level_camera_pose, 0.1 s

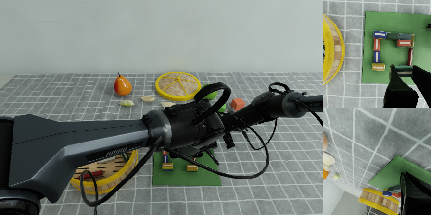R 152 488 380, -60 79 9, 31 34 -89, 0. L 59 419 271, -2 95 33, 100 1 5, 31. Camera 507, 0 68 73, 100 0 0
R538622345440579509531534411000 L515605318498595533600501505031

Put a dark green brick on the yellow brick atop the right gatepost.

L519608316498594533600502502025
